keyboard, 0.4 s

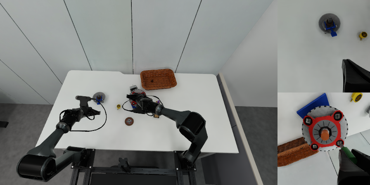R -2 831 486, -26 71 66, -94 -33 -2, 18. L -293 841 381, 5 86 50, 99 1 -10, 0. Camera 1014, 1 85 52, 100 -2 0

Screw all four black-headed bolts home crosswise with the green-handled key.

R> a4 f7 w5 e1 j1 x18
